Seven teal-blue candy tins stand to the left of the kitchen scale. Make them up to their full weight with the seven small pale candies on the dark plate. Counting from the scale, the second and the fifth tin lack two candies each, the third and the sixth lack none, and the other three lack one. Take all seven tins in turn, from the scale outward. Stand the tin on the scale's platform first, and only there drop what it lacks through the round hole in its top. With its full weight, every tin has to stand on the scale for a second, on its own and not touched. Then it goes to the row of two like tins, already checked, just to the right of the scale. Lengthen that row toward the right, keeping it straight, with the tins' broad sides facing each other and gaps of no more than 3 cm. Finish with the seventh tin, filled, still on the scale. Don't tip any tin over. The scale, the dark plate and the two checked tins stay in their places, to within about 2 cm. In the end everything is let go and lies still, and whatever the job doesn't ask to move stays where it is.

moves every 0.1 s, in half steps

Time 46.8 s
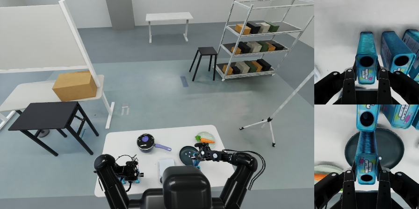C546 R582787367495596529400496496037e620685319 L452798339503596527600496502036e427680318

R601498472501520498490 L500474500e509470496
R577500444501510498490 L499452502e507450483
R552502419 L503434504
R519508408e528482456 L501444507
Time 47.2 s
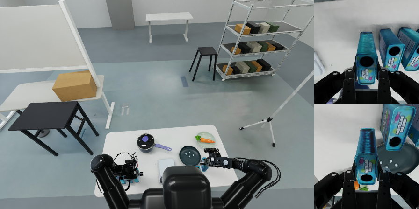C546 R596788354498596529400497502037e629682309 L452789339503596526600497502036e428672315

R503512409e515484472 L501460507
R494512435 L499480502
R496512461 L499492502e513486500
R498506483 Le513490505
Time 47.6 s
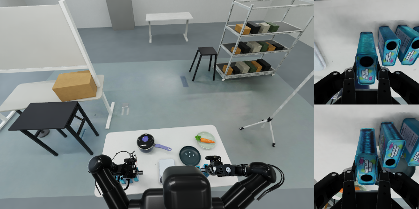C546 R595790343498596530400497502037e630681306 L451786339503596527600496503036e428668312

R500504491e493492505
Re493492505
hold
hold
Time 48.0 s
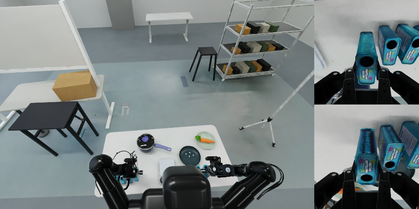C546 R595790342498596529400497502037e629680307 L452785339503596527600496502036e429668313

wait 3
R500512500 L514500503500510500490
R500524500 L528500506500520500490
R500542496 L558500515500538500490
R503552495e473516542 L577500521502554501490
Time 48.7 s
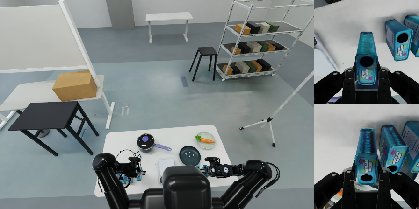C546 R595796343498595530400497502037e628682310 L460785341509596526598496481036e433668315

R502540492e472508535 L591500521502562501490
R503522495 L593500520500564500490
R499508497499500502514 L596500524500566500490
R500504496499502502507 L593500525502564501490
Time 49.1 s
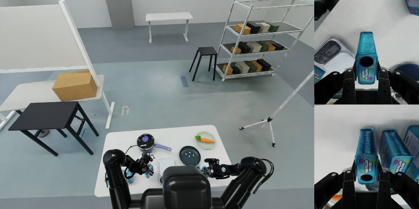C546 R595800343497595530400497502040e624683314 L481785346520596519578496438036e445668321

R502502496498502499505e484490512 L594500523502564501490
R502500496e481486515 L594502523499564502490
R499476506 L594502523499564502490
R500454509 L594502523502564501490
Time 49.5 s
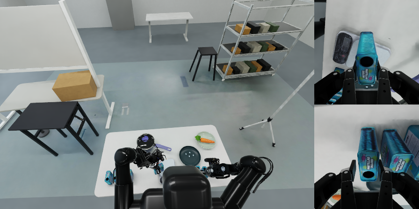C546 R595798342498596528400498503044e623681315 L499785350526596509546496411036e456670324

R499444511 L586508521502558501490e547540518
R499444511 L580514520500552500490e540548519
R499466506e487462491 L557522512498534499490
R498488504e478472507 L539526507500522500490
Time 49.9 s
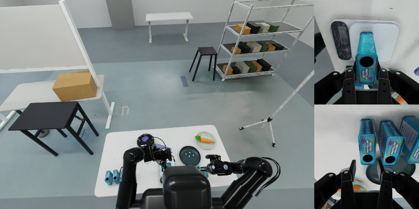C546 R595789345498596529400497503044e624674310 L516788354527596499508497400036e466679327

L520520501500512500490
L506514501e484526509
L499506502500500500521e473522508
L498500504499498497521
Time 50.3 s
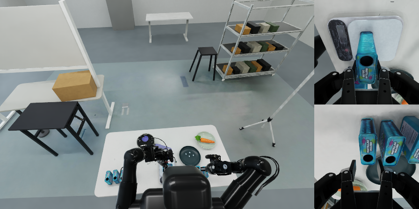C546 R595789344498596529400497503044e622672311 L517790354527596498504497400045e465683329

Re481486510 L497500505500498500517
Re478484511 L499500502
L497488501e477504501
L496476500e469496499
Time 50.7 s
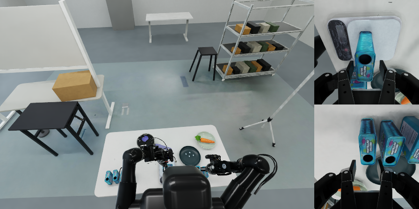C546 R595788344498596529400497503044e620671312 L517788354527596498504497400055e462683329

R484500505500490500500 L475458500499492497500
R468498510500480500500 L458446498498488495500
R434494526502460501500 L422454502498470490500
R406492536500446500500 L396470499498454487500
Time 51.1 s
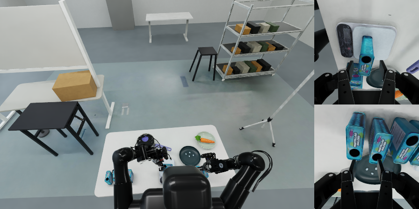C546 R585788348492596528402497481044e614670316 L506780353532595501519495402055e448677325

R391492539500438500500e425492546 L373484496497446485500
R387492542500434500500 L370488494498444483500
R387492537501434498500 L364492491498440483500
R386492535501434498500 L366492492499440481500
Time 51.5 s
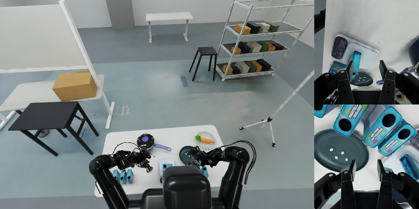C546 R561785356480596521422497437044e600670324 L479778351540591514555489417055e423675312

R386494514500434500512 L366492492500442479500
R385494502500436500512 L366492492500442479500
R385494486498436499508 L367494490500440479500e419526375
R384492484500434500500e431516515 L366494492502440479500e437528376
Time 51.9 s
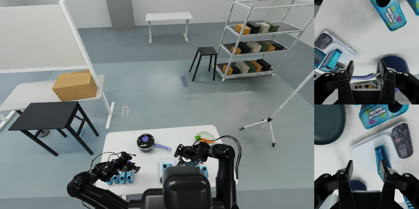C546 R537784357472596509461498408054e585672329 L452777350544584532581479445055e405678290

R390494482500436500500e433522514 L368496489503444481500
R394496482498440499500 L371494490504446484500
R424498485498456499500 L405494495505460487500
R449498489498472499500 L435498495502474492500
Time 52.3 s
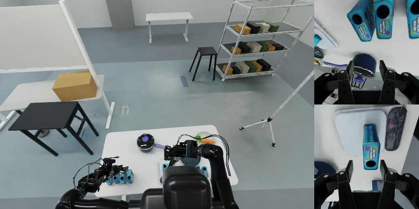C546 R518782355470596499497498400054e574675330 L430776348540579547591470472055e400682273

R479502493498486499500e488514505 L471500496500488496500
R491502495e503510504 L488502498
R503504495
R502502496
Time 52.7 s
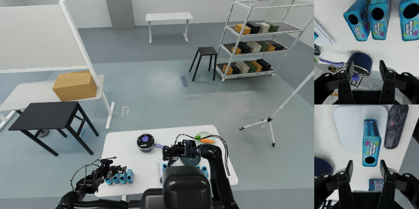C546 R516782355470595497501498400054e573677331 L427776347539578549592469475055e399682271

R503504495
R503504495
R500502496
hold
hold
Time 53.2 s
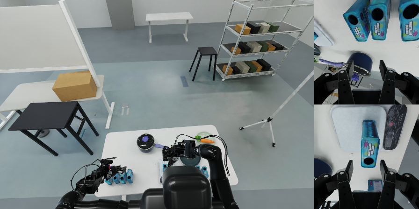C546 R516782354471596497501497400054e572677331 L427776347539578549592469475055e399682271

hold
hold
R503508499501504498500 L503504495498498504485
R505518496 L506508489496496507485
R507540490498504499500 L515512476492492514491
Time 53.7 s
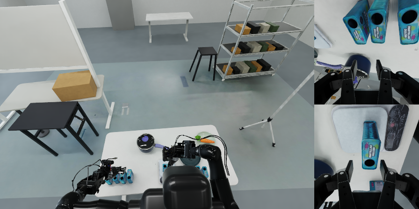C546 R516785354471596498499498400054e572678331 L427778345534581548594473479042e399682270

R506556489e514550516 L519518469490488519500
R504546493e517548516 L526520464486488518500
R500528496 L526522460482488517500
R500512500500502500460 L526522460480490516500
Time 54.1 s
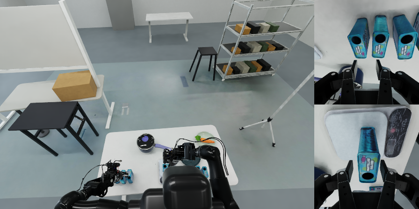C546 R517792353471596498498497400049e574685334 L430782337517590540599485493041e400682273

R501506498500502500460 L528522460481492515500
R501504498500500500460e513514505 L527524462479492514500
R502504496500500500464e516516504 L527526458476494510500
R500490496497502501464 L525524461477494508500
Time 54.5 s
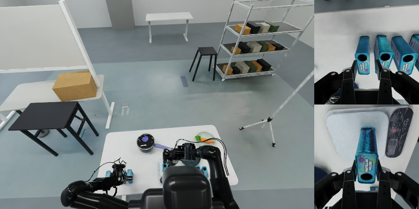C546 R517792353471596498498497400037e576687334 L435787329506596526600493503041e402680284

R502476496498500499464 L522524462478494507500
R501464503 L519518474484498505500
R498462504 L512512482489498503500
R499478502e518498500 L506504494
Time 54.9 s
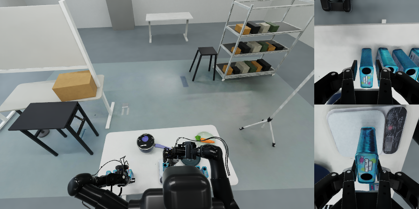C546 R517786353472596498498497400037e577683333 L438791324502599516600496507041e405680293

R499492502e517508502 Le509490514
Le509490509
L502498505
hold
